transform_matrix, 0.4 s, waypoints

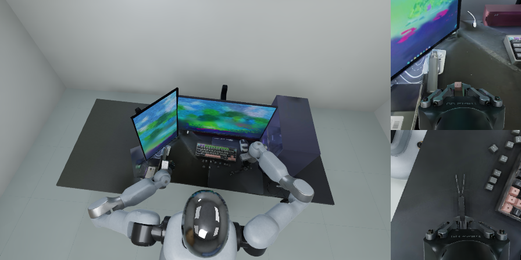R 499 -298 34, -4 11 -99, 95 32 0, 10. L 510 224 56, 71 -4 -70, -5 -100 0, 16. Camera -105 38 1426, 55 2 -83, 8 -100 3
right matrix: -0.314 0.948 -0.041 0.499 0.942 0.317 0.113 -0.298 0.120 -0.003 -0.993 0.034; gripper: 0.010
left matrix: 0.704 -0.052 0.709 0.510 -0.038 -0.999 -0.035 0.224 0.709 -0.002 -0.705 0.056; gripper: 0.016

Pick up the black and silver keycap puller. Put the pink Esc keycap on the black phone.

right matrix: -0.315 0.948 -0.040 0.499 0.941 0.318 0.114 -0.298 0.121 -0.002 -0.993 0.034; gripper: 0.000
left matrix: 0.697 -0.151 0.701 0.495 -0.106 -0.988 -0.108 0.299 0.709 0.001 -0.705 0.054; gripper: 0.001
